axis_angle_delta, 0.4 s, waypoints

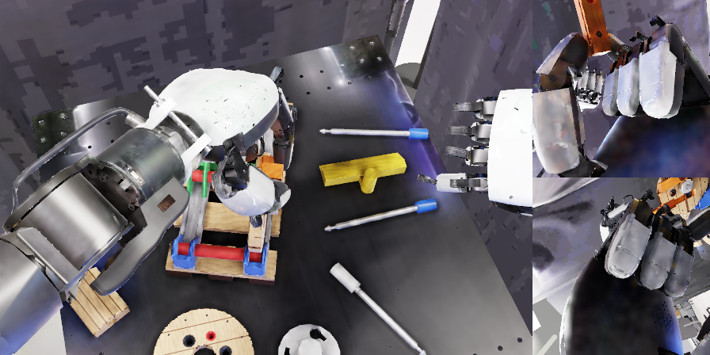R 389 -204 161, 0 26 -96, -42 -87 -24, 29, tips 32 97 71, 33 43 77, 25 75 6, 39 75 -6, 52 74 -22. L 447 -23 178, -28 -66 -70, 92 -39 0, 14, tips 24 -87 67, 22 -46 69, 23 -72 9, 39 -70 -3, 56 -67 -12. Camera 171 74 698, 47 -14 -87, -29 -96 0

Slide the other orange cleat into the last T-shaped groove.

right position: 0.0 0.0 0.0; gripper: 3.5; thumb: 0.0 0.0 0.0; index: 0.0 0.1 0.0
left position: 0.1 0.3 -1.8; rotation: 0.85 -0.33 -0.40 0.5; gripper: 0.0; thumb: 0.0 0.0 0.0; index: 0.0 0.0 0.0
